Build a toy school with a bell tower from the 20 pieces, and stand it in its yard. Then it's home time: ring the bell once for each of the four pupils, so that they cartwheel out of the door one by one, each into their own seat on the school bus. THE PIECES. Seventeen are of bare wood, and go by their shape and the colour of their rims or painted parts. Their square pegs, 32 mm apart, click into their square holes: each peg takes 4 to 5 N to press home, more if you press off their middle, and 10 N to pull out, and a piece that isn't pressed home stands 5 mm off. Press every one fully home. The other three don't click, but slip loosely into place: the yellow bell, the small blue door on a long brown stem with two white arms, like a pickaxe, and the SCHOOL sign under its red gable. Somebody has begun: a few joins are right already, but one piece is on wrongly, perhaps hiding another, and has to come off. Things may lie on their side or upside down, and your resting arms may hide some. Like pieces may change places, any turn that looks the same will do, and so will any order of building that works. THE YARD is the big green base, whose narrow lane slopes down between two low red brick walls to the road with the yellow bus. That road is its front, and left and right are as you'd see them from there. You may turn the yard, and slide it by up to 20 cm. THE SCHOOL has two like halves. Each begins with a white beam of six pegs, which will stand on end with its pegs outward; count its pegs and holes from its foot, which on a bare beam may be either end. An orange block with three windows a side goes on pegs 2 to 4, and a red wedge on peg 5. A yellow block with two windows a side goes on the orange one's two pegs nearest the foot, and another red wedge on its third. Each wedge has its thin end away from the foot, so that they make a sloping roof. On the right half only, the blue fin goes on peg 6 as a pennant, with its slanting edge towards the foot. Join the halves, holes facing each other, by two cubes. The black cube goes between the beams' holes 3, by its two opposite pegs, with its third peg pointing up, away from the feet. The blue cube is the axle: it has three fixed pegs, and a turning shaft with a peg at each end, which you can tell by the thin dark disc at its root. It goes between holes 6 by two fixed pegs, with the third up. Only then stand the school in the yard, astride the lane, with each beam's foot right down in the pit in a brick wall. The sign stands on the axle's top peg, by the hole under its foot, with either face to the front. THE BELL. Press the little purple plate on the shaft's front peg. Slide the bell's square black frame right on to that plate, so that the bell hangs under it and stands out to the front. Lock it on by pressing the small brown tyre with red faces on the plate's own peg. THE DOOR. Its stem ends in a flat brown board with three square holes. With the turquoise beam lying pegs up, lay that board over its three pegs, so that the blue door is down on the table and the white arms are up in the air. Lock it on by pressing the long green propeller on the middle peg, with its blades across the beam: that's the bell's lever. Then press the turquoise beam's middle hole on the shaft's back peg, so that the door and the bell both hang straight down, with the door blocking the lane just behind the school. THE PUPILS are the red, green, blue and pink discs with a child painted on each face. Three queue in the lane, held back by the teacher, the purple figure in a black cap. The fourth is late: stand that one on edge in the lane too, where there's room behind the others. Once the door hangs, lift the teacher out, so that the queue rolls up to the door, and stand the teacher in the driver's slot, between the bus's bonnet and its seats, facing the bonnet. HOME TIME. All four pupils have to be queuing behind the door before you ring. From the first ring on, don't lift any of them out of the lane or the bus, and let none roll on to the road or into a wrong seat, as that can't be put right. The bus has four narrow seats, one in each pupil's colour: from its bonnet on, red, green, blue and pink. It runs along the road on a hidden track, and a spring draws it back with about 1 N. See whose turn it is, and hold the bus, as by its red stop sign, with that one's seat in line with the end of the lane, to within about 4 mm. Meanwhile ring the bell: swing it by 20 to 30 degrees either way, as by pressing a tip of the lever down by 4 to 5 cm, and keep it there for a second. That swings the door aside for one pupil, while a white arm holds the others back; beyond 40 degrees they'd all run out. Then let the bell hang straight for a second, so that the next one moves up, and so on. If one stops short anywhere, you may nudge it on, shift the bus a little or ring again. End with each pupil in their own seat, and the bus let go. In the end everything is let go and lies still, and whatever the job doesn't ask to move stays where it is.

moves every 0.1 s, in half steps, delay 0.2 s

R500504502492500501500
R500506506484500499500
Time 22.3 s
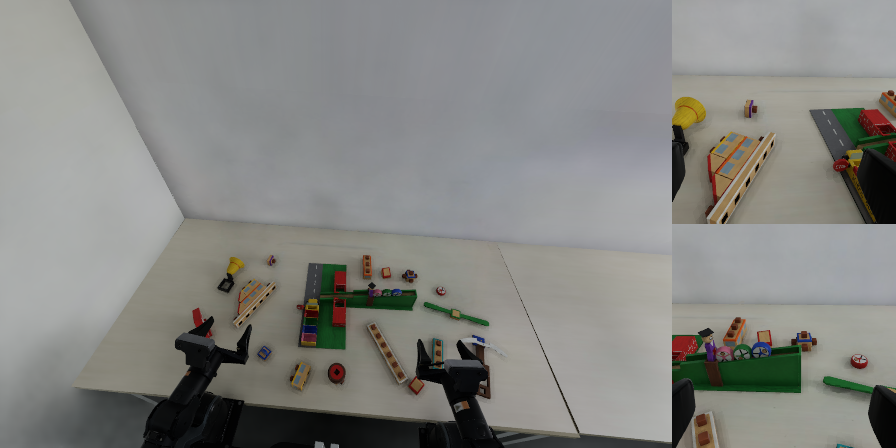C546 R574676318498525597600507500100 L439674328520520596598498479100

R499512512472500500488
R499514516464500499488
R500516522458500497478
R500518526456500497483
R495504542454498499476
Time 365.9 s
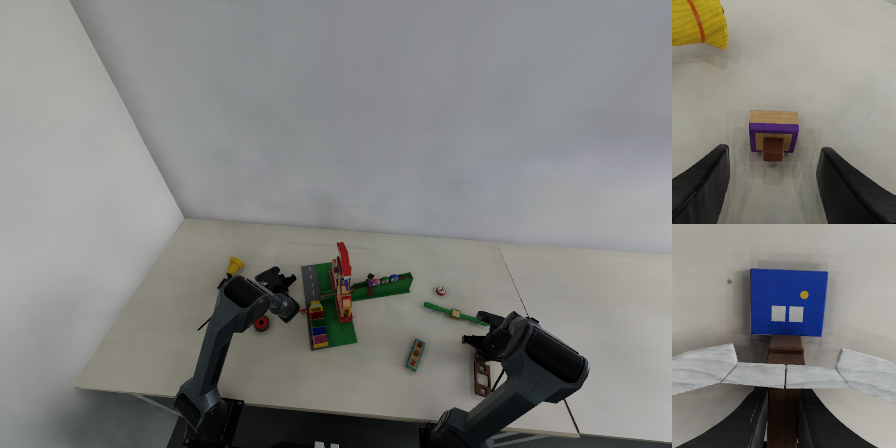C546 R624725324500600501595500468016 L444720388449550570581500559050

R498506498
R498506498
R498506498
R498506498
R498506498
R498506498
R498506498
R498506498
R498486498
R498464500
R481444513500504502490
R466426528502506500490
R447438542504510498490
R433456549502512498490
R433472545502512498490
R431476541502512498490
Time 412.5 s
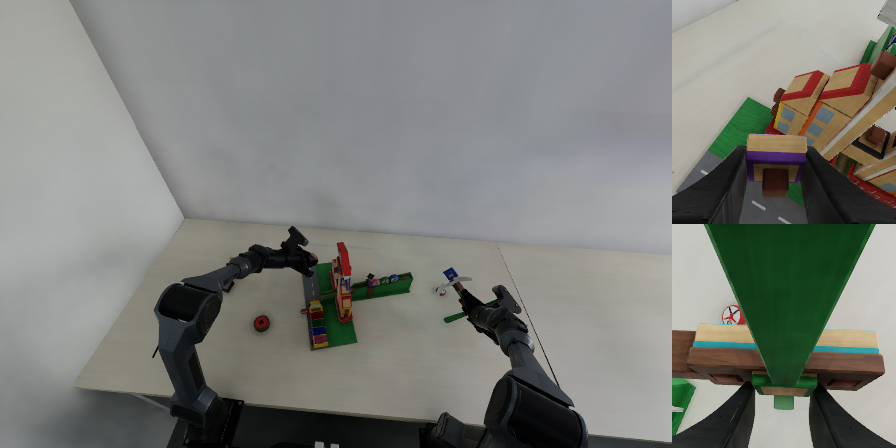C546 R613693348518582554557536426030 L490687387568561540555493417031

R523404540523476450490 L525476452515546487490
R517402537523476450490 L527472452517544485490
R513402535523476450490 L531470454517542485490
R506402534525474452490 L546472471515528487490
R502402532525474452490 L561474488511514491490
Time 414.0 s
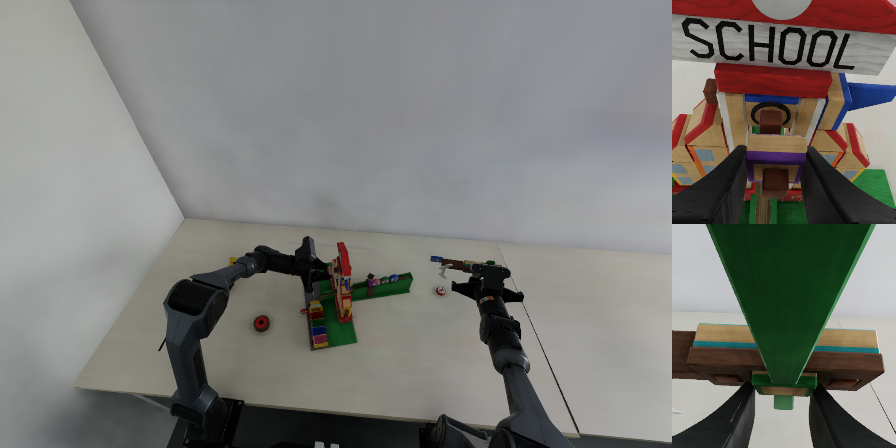C546 R610660359533539586594477474030 L503683374586549514517498401031

R447418514523470460490 L500496500
R445420514523470460490
R439424514523468460490
R437426515523468460490
R433430515523468460490
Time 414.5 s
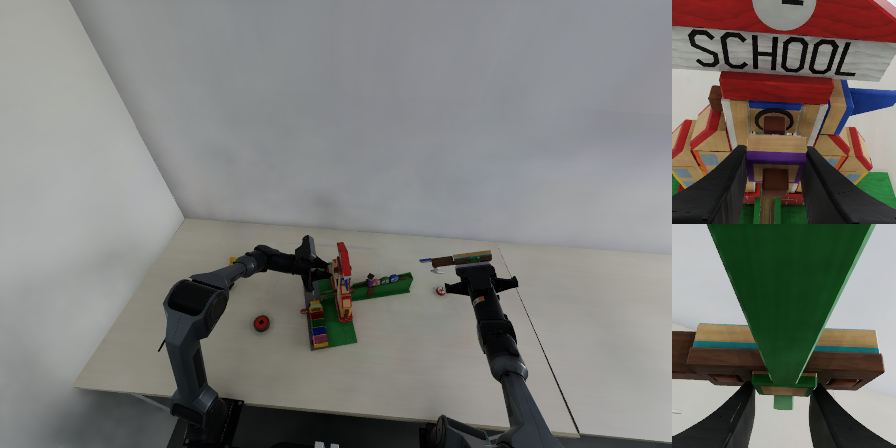C546 R601651362524525594588454490030 L503682374586549514517499401031

R431432515523466460490
R427436517523466462490
R425442517522464464490
R421450522520464465490
R421456522518464465490
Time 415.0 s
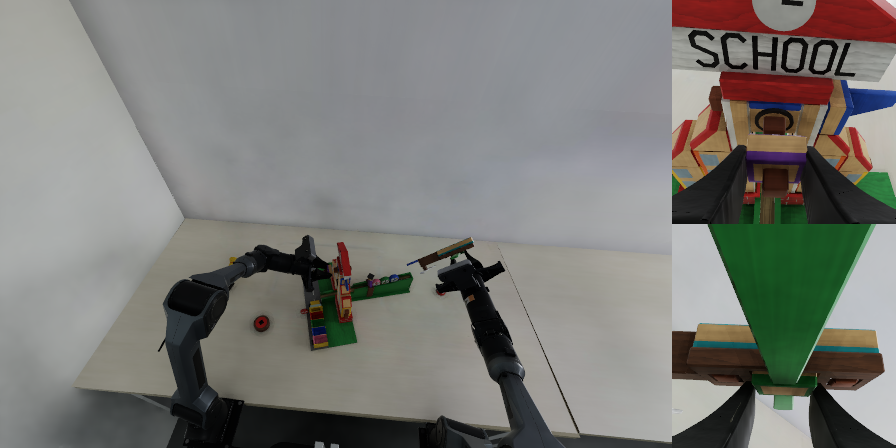C546 R589645366506513599573432504030 L503682374586549514517499401031

R419458524520462467490
R420460526520462469490
R416468528518460469490
R414476528516458469490
R414486530516458471490
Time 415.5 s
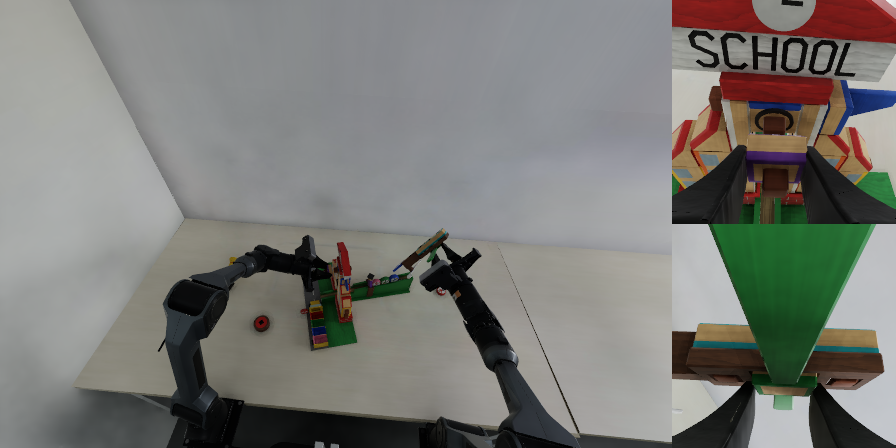C546 R574644371484509598552416516030 L503682374586549514517499401031

R414494532514456473490
R416502530512458477490
R416508528513458479490
R437498519511468485490
R439502516511468487490
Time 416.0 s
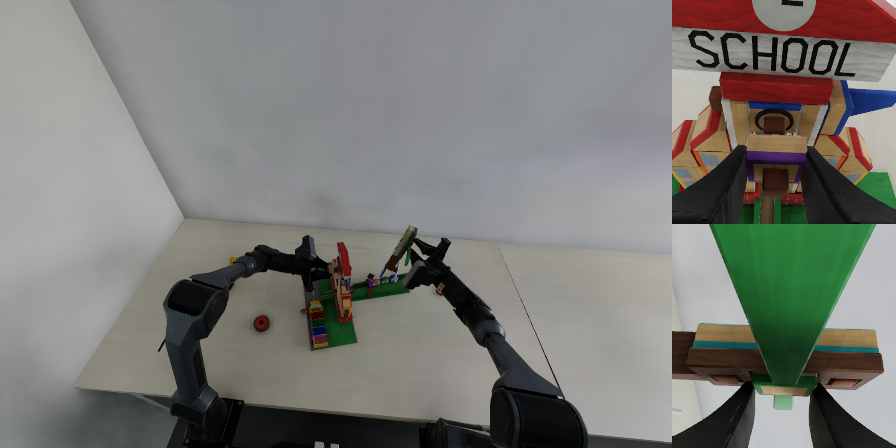C546 R559651378459512590529408526030 L503682374586549514517499401031

R435508515511466487490
R445502512509470489490
R440510508509468489490
R436516507509464489490
R442510504509468491490
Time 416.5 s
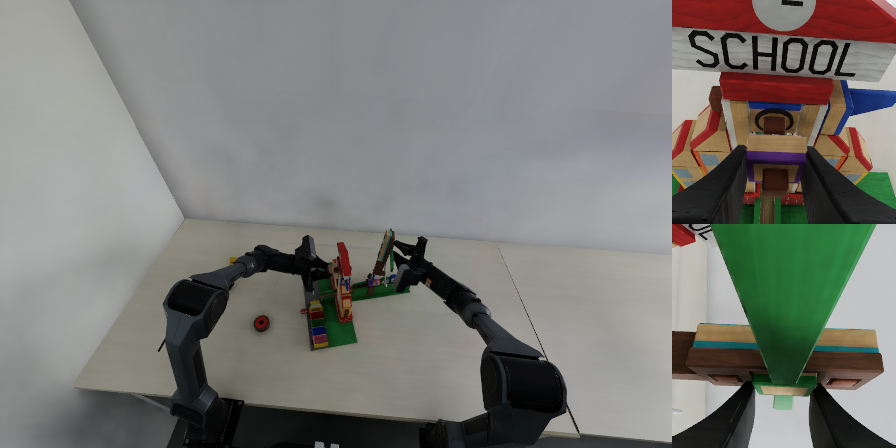C546 R548659381443517580514406530030 L503682374586549514517499401031

R440518500509466491490
R438522496510466493490
R444520496510468495490
R449524494508474497490
R458522495508480499490
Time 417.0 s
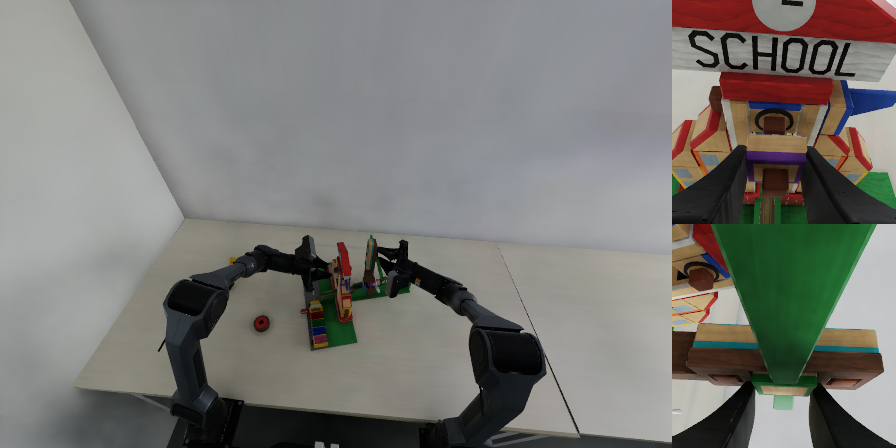C546 R537670382428522566500405531030 L503682374586549514517499401031

R464526495506484500490
R468534494502488498490
R474536496498492498490
R484532497
R492510501
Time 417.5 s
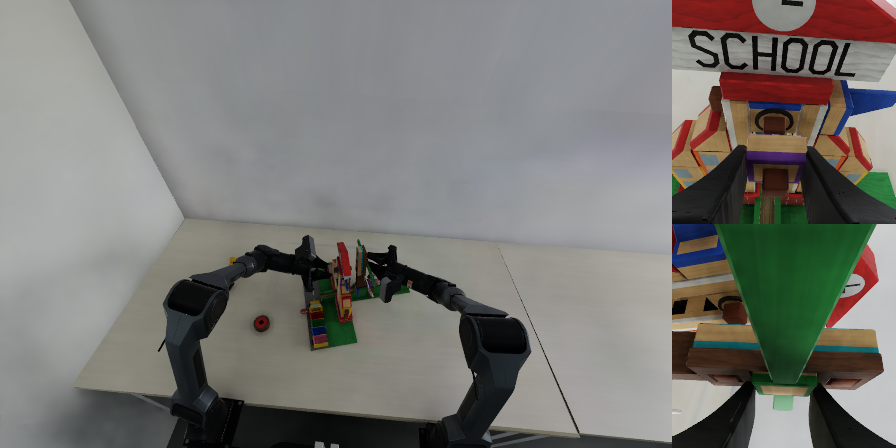C546 R531677380421521558495404528030 L503682374586549514517499401031

R496502502
R496496504
R496494502504500504490
R494494502504500506490
R494494502504498506490
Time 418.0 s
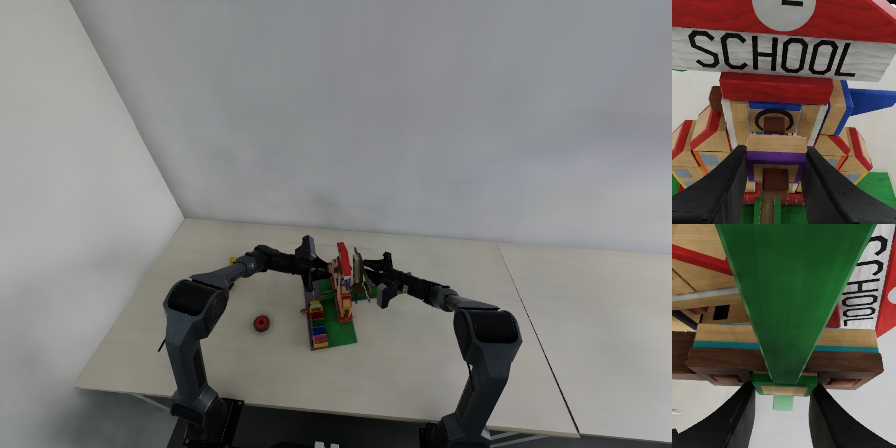C546 R530683380421523557493405529030 L503682374586549514517499401031

R494486502504498506490
R494482502504498506490
R494482502504500506490
R494480502
R496482502
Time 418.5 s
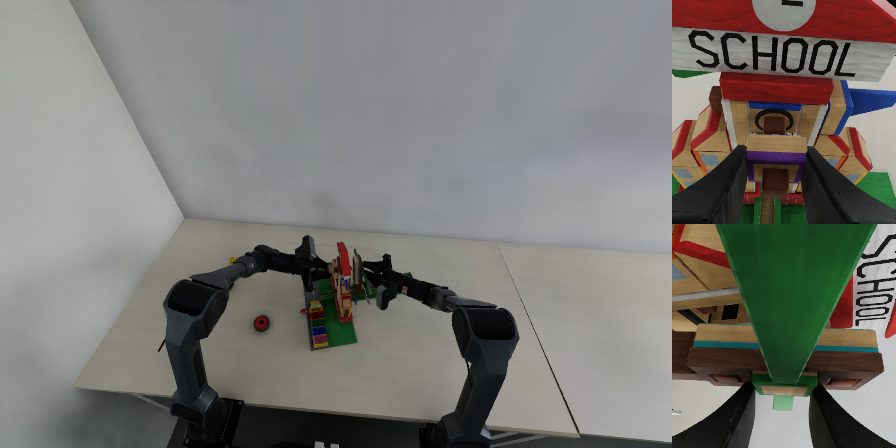C546 R530685380421522557493404528030 L503682374586549514517499401031

R496482502
R496484500
R496484500
R498486500
R498490500
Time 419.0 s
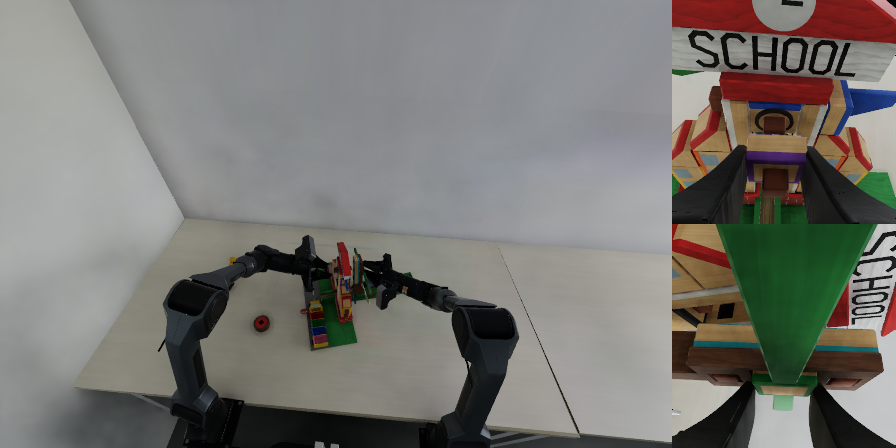C546 R530684380421521558495404528030 L503682374586549514517499401031

R498492500
R498492500
R500494500
R500496500
hold
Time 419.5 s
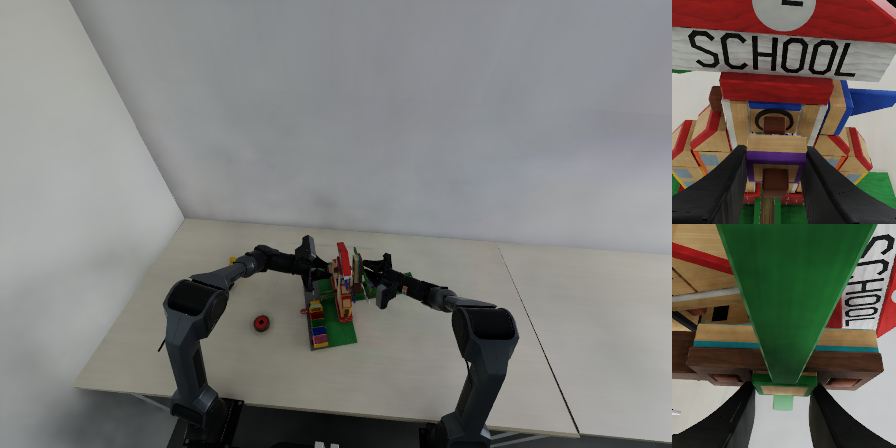C546 R530683380421520558495404527030 L503682374586549514517499401031

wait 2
L502500502
L504500502500500502490
L504498504
L504498504
L504500504
L504500504
L502500504
L502502502
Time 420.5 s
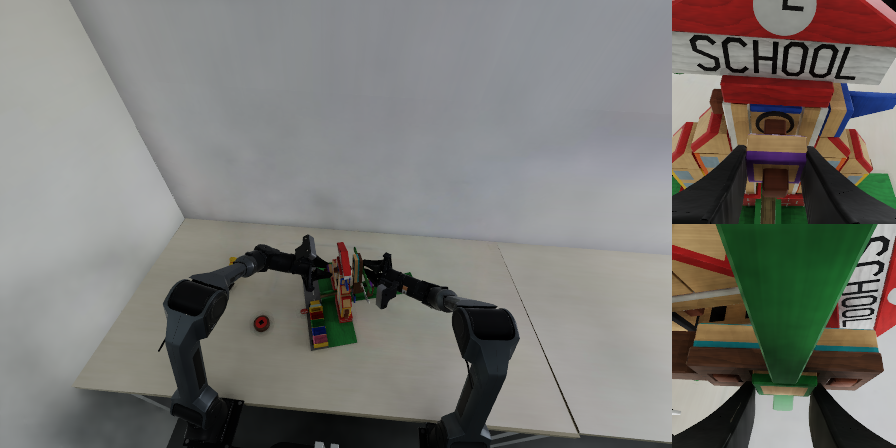C546 R530683380421520558495404527030 L503682374586549514517500401031

L502504502
L502504502
hold
hold
hold
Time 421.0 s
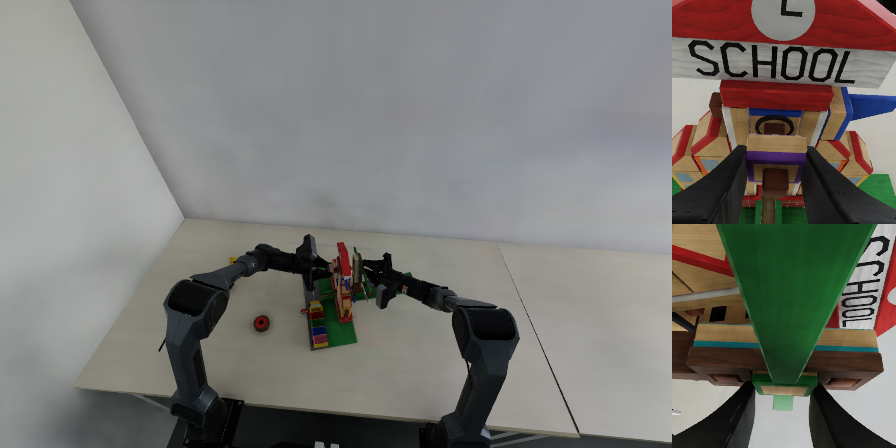C546 R530683380421520558495404527030 L503682374586549514516500401031

hold
hold
hold
L502504500
L502504500
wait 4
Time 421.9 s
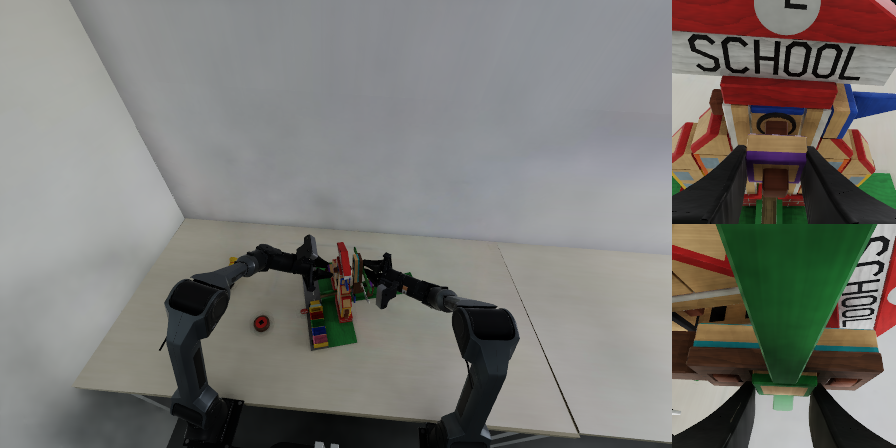C546 R530683380421520558495404527030 L504683374586550514517500401031

L504498500
L506496502
L506496502
L506496502
L506498502
L506500502
L508500501
L510500501
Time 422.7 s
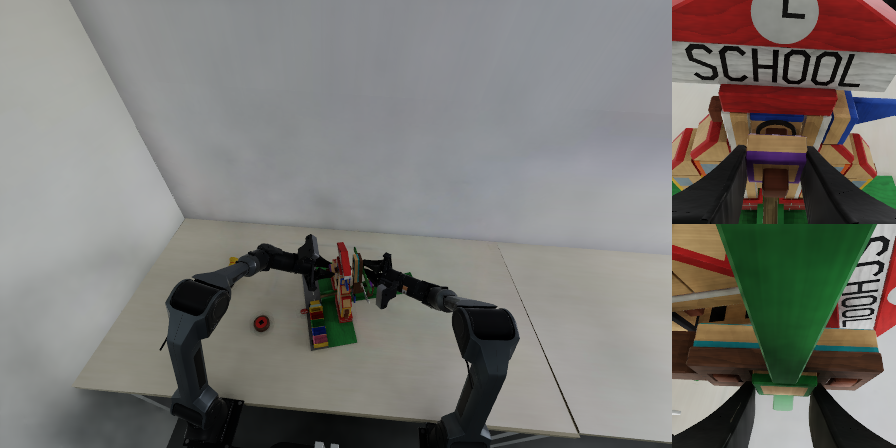C546 R530683380421520558495404527030 L505682375586550515516501401031

L508500501
L506500502
hold
hold
hold
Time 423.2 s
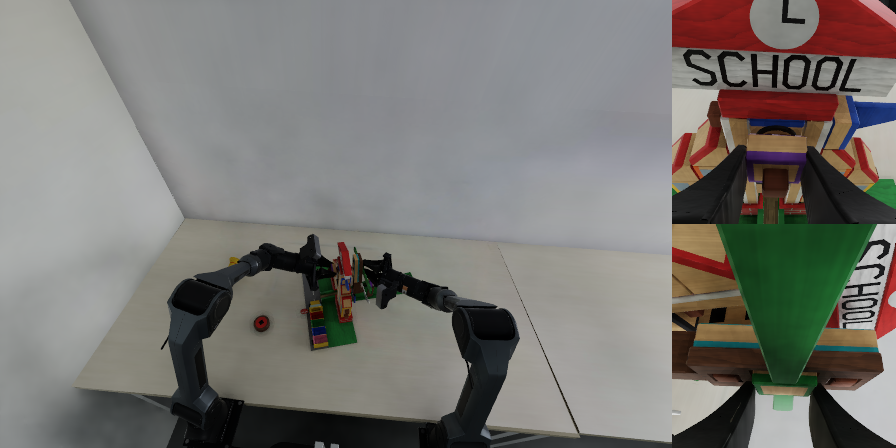C546 R530683380421520558495404527030 L506682375586550514516501401031

hold
L498500500
L496500500
L496500500492498501490
L496500500484498497490
L496500500474498496490
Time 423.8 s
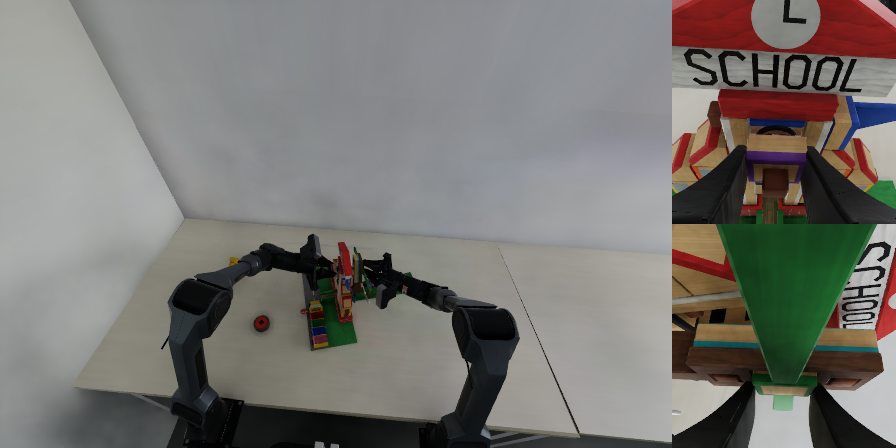C546 R530683380421520558495404527030 L506682375586550514517499401031

L496500498466500494490
L494502498466502494490
L494502496470502496490
L494502496480502497490
L494502498490502499490
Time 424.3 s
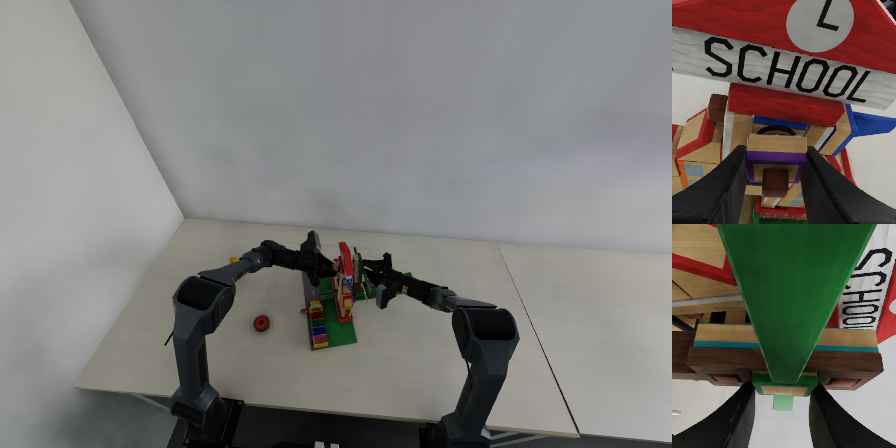C546 R530683380421520558495404527030 L507682375587548505518479404031

L494502498
L494502498
L494502498
L494502498
L494502498
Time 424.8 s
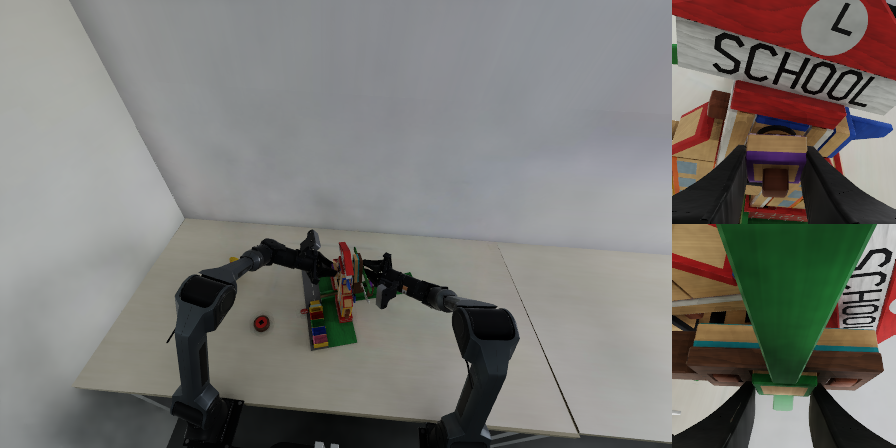C546 R530683380421520558495404527030 L507682375588548503517475405031

L496500498
hold
hold
hold
hold
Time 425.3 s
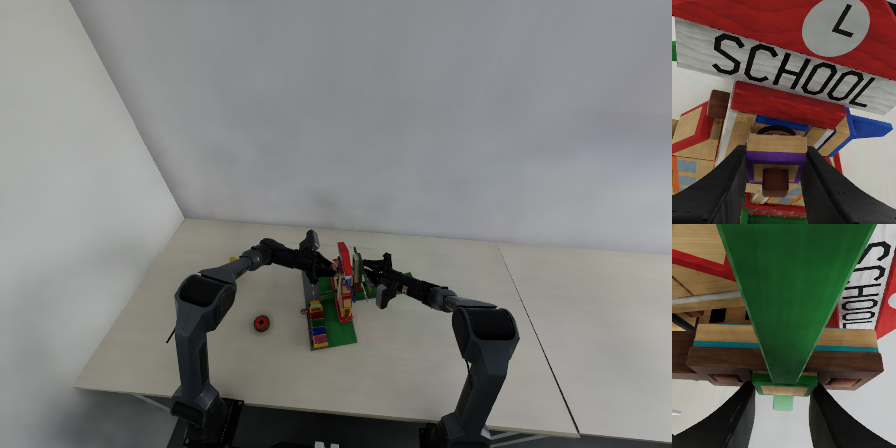C546 R530683380421520558495404527030 L506682375588548503517474405031

R500500502
R498500504500498502490
R498502506502498504490
R496504506
R496508504
R498508502
R498506502
R498506500
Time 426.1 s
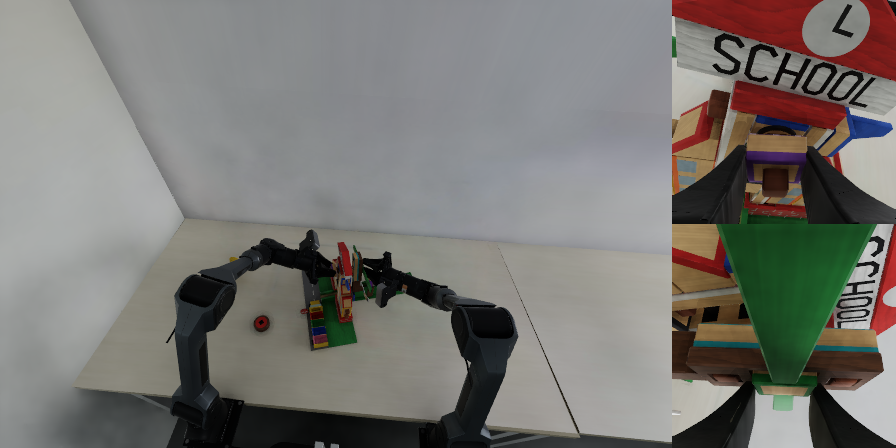C546 R529682381420518557497403526030 L506682375588548503517474405031

R500506500
R500506500
hold
hold
hold
hold
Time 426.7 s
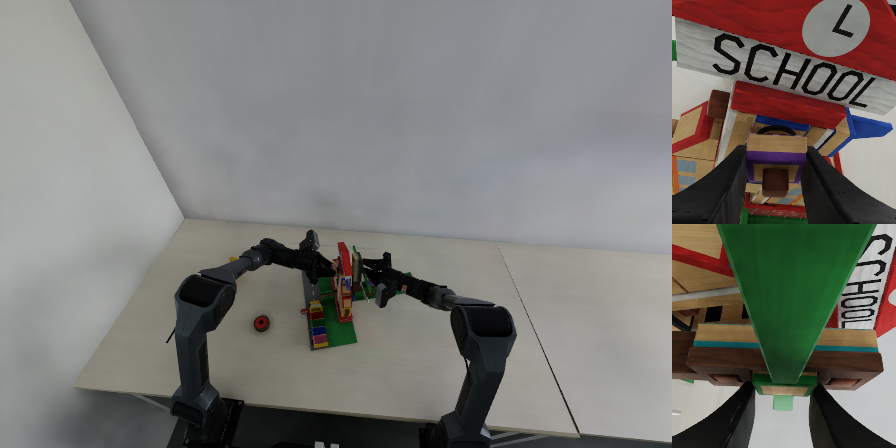C546 R529683381420518557497403526030 L506682375588548503517474405031

hold
R496500498
R494502498
R494502498
R492502499
R494502498
R494504496
R490504497
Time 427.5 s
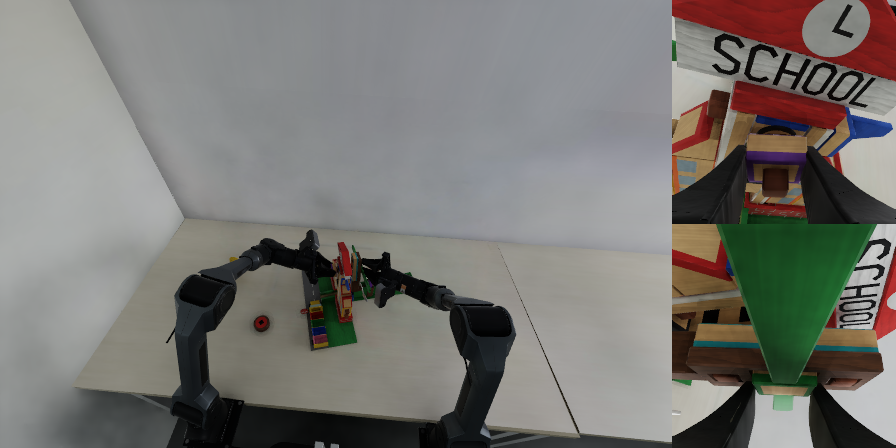C546 R528682382420517557497403525030 L506682375588548502517474405031

R488504495
R490506495
R489506493
R491506493
R491508493
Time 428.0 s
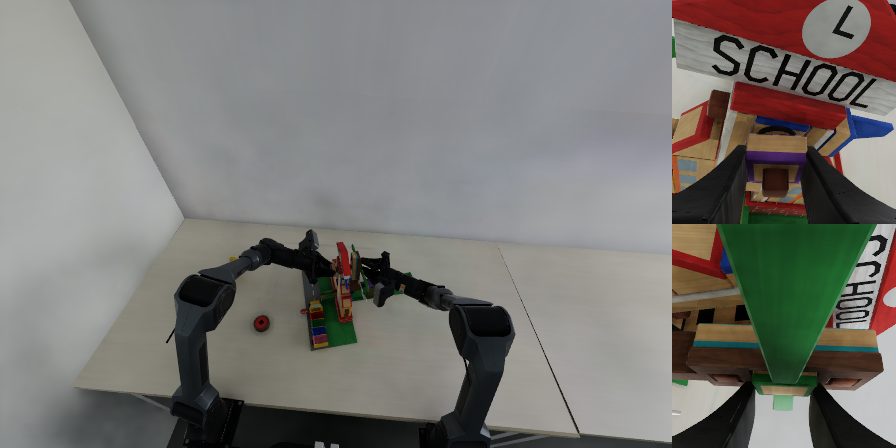C546 R528682382420516558498403525030 L505682375588548502517474405031

R491508493
R491506493
R491506493
R491506493
R491506493
R494506494
R494506494
R494504494
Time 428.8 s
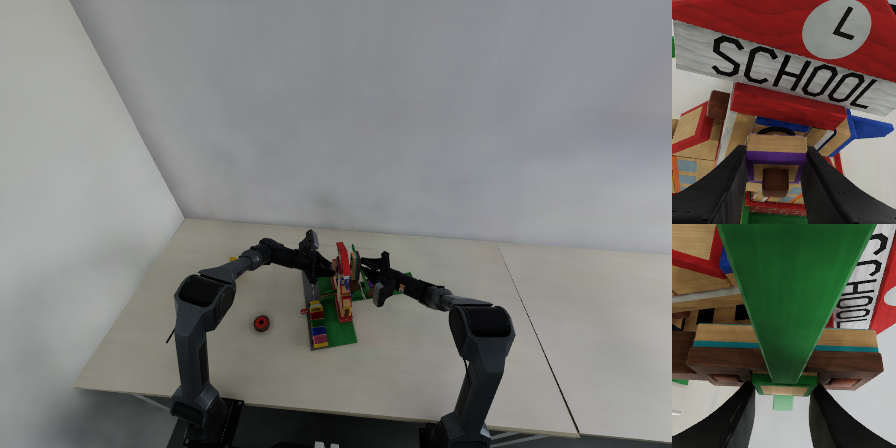C546 R528682382421517559498403525030 L505682375588548502517474405031

R494504494
R494504494
R496504494
R496504496
R496502496
R498502496
R498502496
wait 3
R500496502
R500494502
R500496502
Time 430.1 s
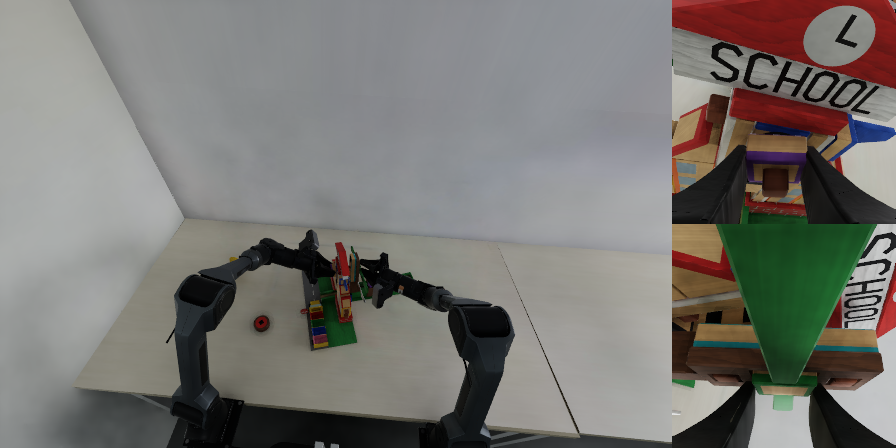C546 R527683381421518558497404526030 L506682375588548502517474405031

R506496504
R512496503
R516496505
R523494508
R521492511
R519490511
R517490509
R517490507
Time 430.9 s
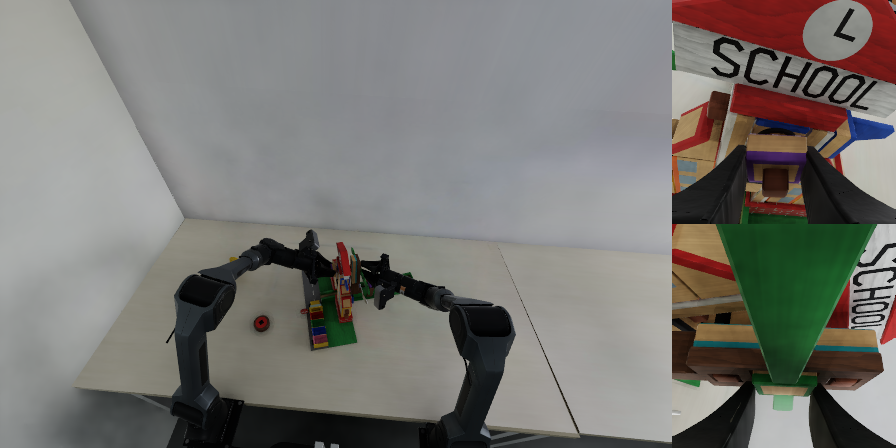C546 R528684380420520556495404526030 L506682375588548502517474405031

R517490507
R515490507
R515490507
R515490507
R515490507
R513490507
R513492507
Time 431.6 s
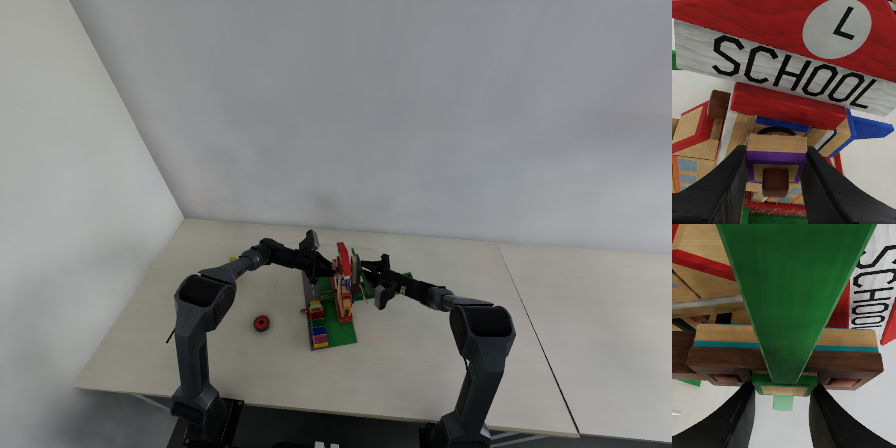C546 R528684380419519556495404526030 L506682375588548503517474405031

R511494507
R508496505
R506498506
R506498506
R506498506
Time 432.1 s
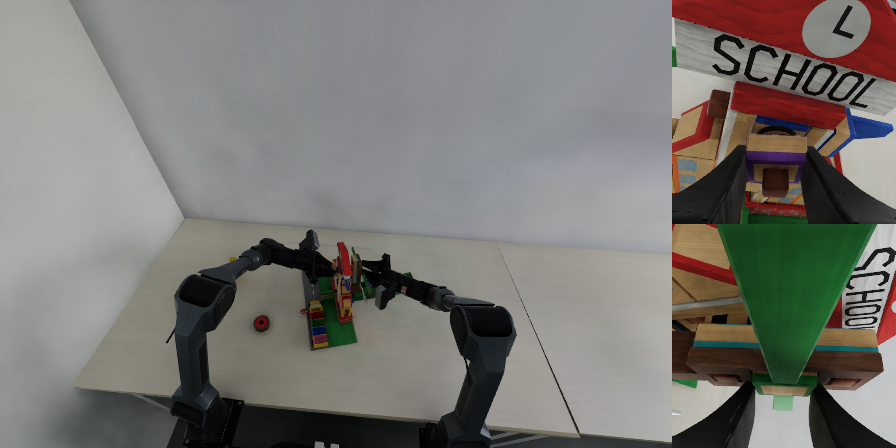C546 R529683380419518556497403526030 L506682375588548503517474405031

R506498506
R504500506
R504500504
R504500504
R504500502
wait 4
R498500504
R496500506
R496500506
R496500506
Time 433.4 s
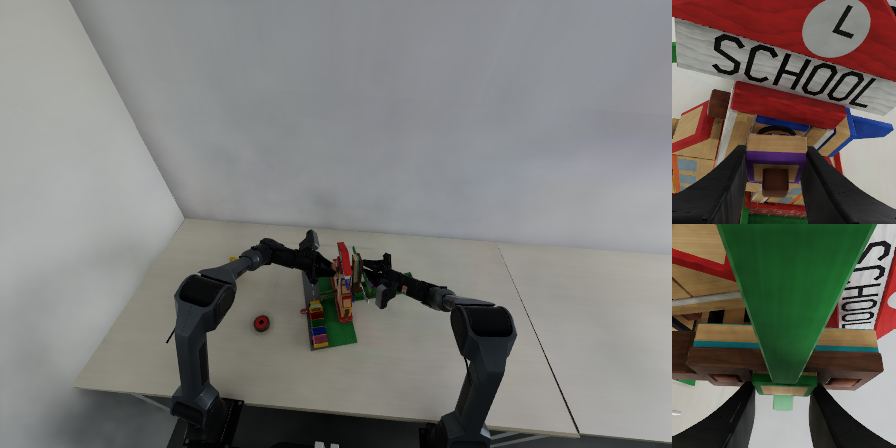C546 R529683381419517557497403526030 L506682375588548503517474405031

R496500504
R496502502
R496502502
R496500502
hold
hold
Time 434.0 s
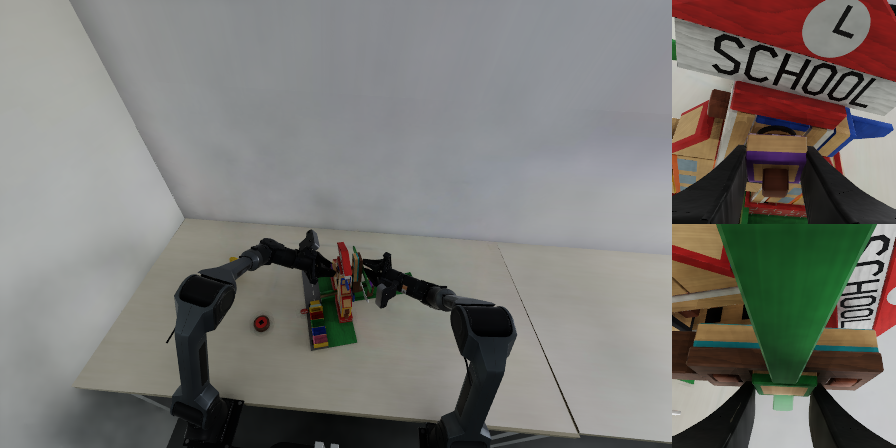C546 R529683381420518557497403526030 L506682375588548503517474405031

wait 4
R498502500
R496504498
R496504498
R498504498
R500504498
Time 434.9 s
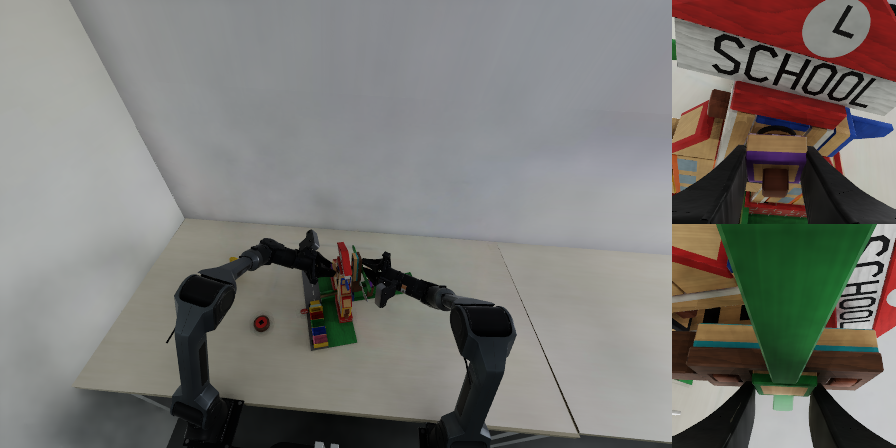C546 R529683382420517557497403526030 L506682375588548503517474405031

R500504498
R500504498
R500504498
R500504498
R500504498
R500504498
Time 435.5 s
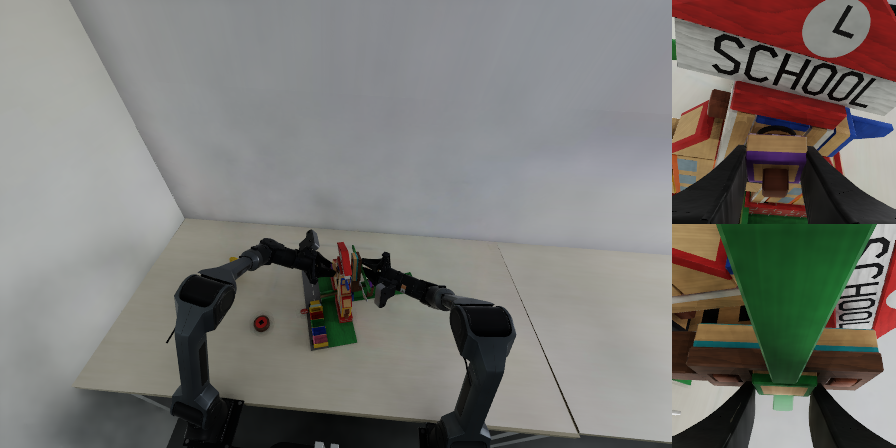C546 R528683382420517557497403525030 L506682375588548503517474405031

hold
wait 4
R498498498
R496498498
R494500498
R492498499
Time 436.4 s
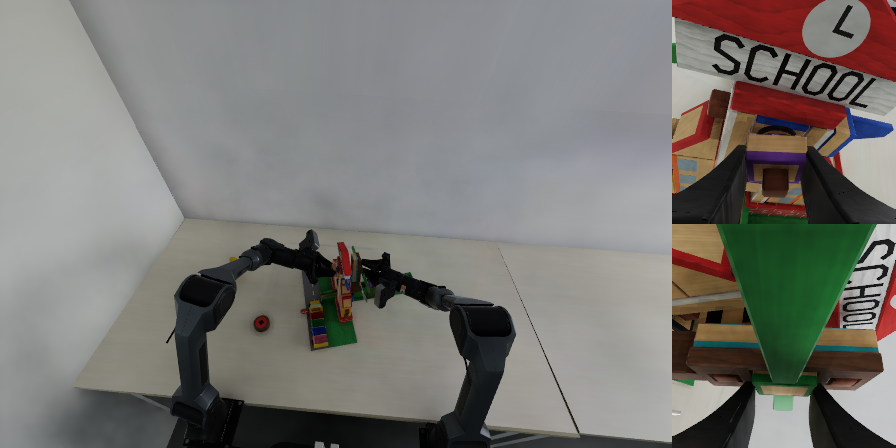C546 R528683381420518557497403526030 L506682375588548503517474405031

R490498497
R492500497
R496500498
hold
hold
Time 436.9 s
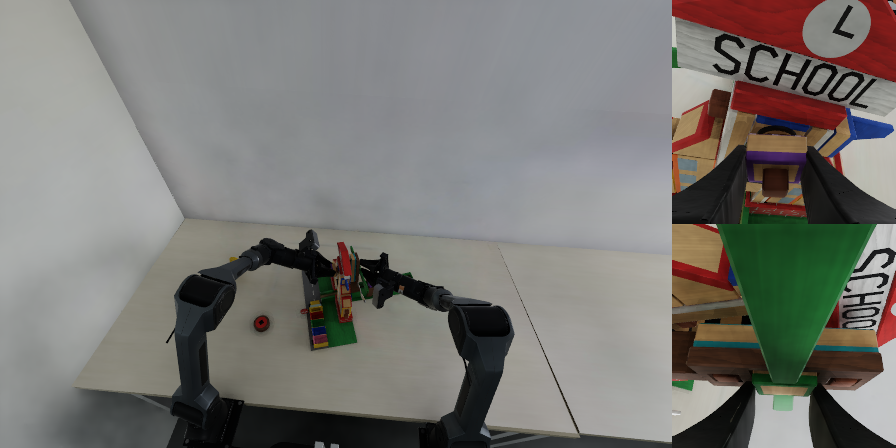C546 R527683381420517557498403526030 L506682375588548503517474405031

R498500498
R496500498
R496500498
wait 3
R494500496500498498508 L504500498500500500508
R487498493500496498500 L506498498
R485498491500494500500 L508498497
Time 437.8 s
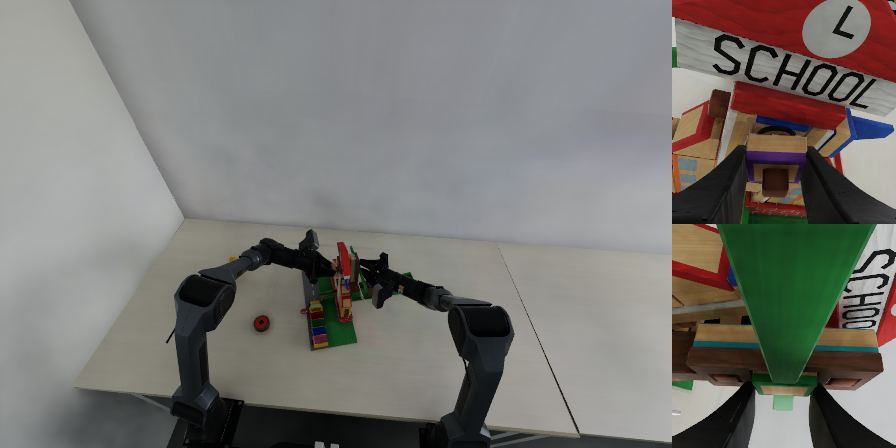C546 R527683381420518557497403526030 L506682375588548503517474405031

R481498487500492500500 L512496497
R477498486500492502500 L514496495500502498500
R473496482500490502500 L518494495
R469496480500488502500 L520494495
R466496478500488502500 L522492494
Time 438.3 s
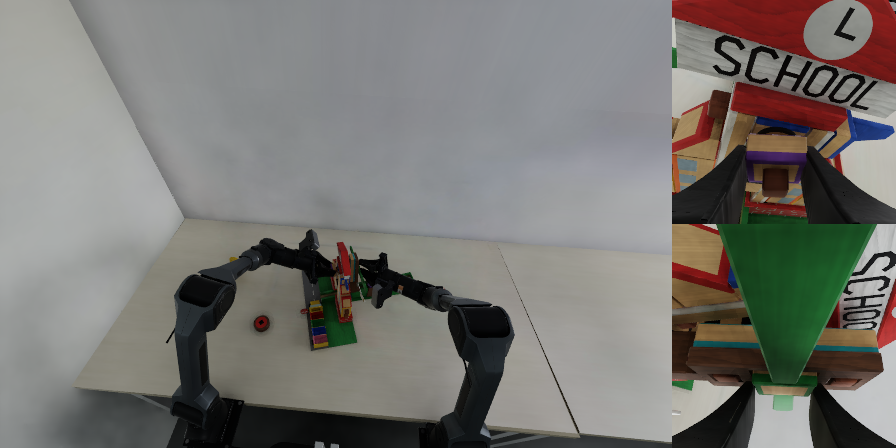C546 R526683381420518557496403526030 L506682375588548503517474405031

R468496478500488502500 L520492495
R473496480500490502500 L518492495
R475496482500490502500 L516492495
R475496480500490502500 L516492495
R475496480500490502500 L514494495
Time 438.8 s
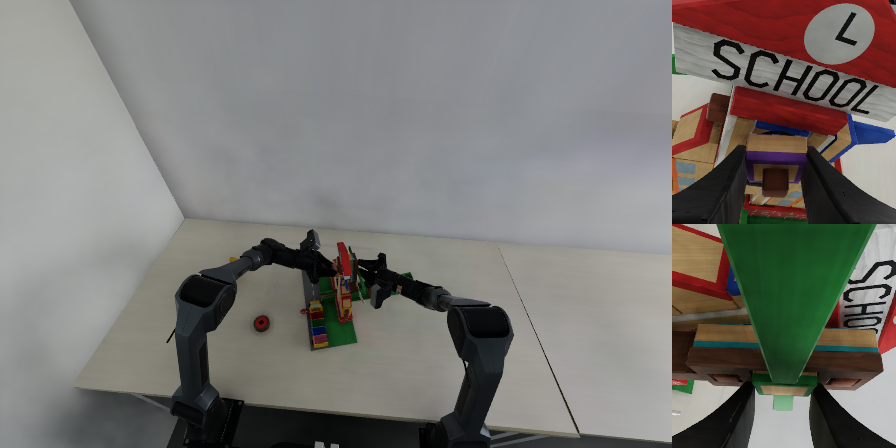C546 R525683381420518557496403526031 L507682375587548503518474405031

R475496480500488504500 L512494495
R475496482500488504500 L510494493
R475494482500490504500 L510494495
R477496482500490504500 L510494495
R477496482500490504500 L510494493
R475494482500490504500 L510494493
R475494482500490504500 L510494493
R475496482500490504500 L510494493
R477496482500490504500 L510494495
R477494482500490502500 L510494493
R475494482500490502500 L510494493
R483496487500492502490 L506496496
R489498493500494502490 L504498498
R489498493 L504498498
R494498496500496500490 L502498498500500500500
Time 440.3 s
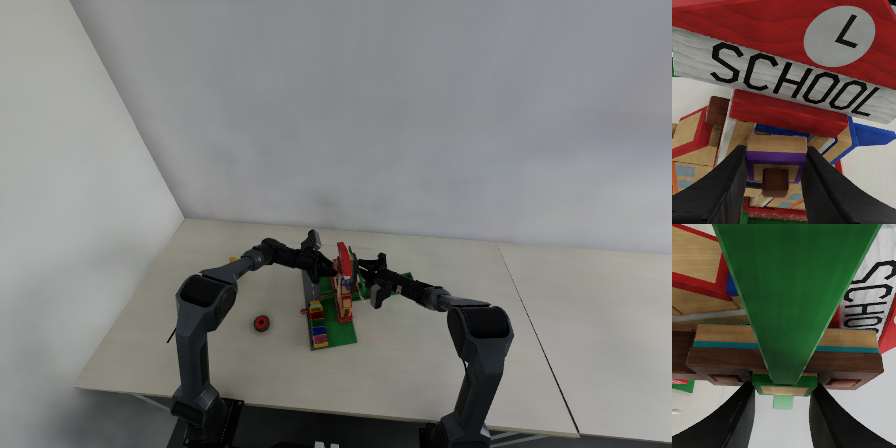C546 R525683381420518557496403526030 L507682375587548503517474405031

R498500500500498500490 L500500500
R502500502500500498490 L498502500
L498500500500500502520
L500500500500500502520
L496502502500498502510
L492504505
L490504505
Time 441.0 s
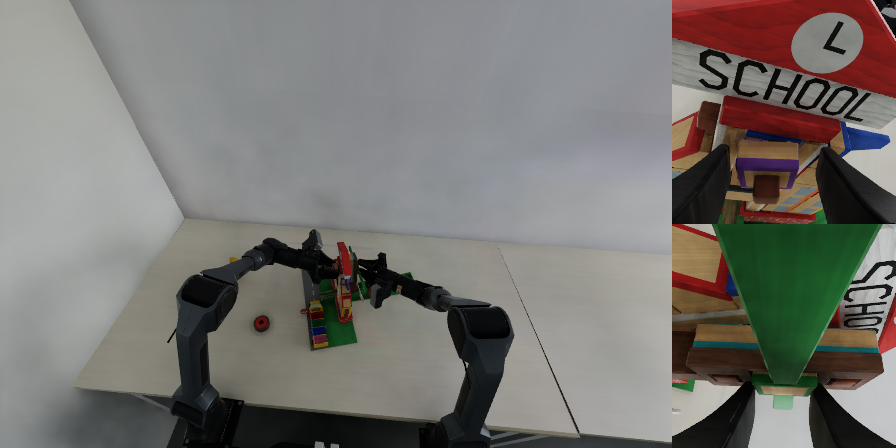C546 R526683381421519558496404526030 L508681375588548502517474405050

L492504505
L488504505
L482504503
L484504503
L486504505
L488504503
